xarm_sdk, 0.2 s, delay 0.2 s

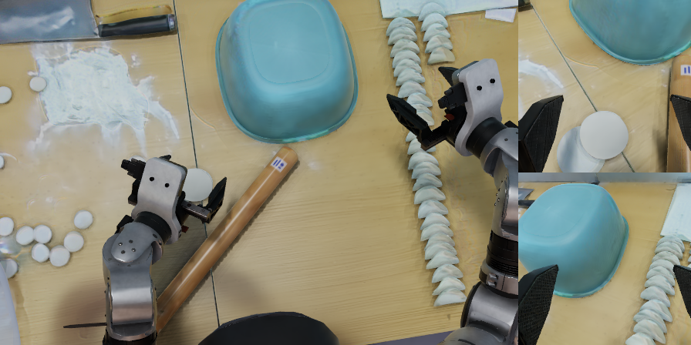R 360 -243 145, 80 42 -42, 37 -91 -21, 82. L 314 57 73, 69 -50 -52, -53 -84 10, 80. Camera 87 6 967, 23 -4 -97, -16 -99 0
right.set_servo_cartesian([360.2, -242.5, 144.7, -153.7, -61.7, -1.6])
right.set_gripper_position(850)
left.set_servo_cartesian([314.0, 57.4, 72.7, 168.8, -57.8, -23.0])
left.set_gripper_position(826)

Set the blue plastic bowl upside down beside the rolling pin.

right.set_servo_cartesian([363.5, -239.3, 149.7, -155.0, -63.0, 0.5])
left.set_servo_cartesian([315.1, 58.6, 73.7, 169.2, -58.1, -23.1])
left.set_gripper_position(836)
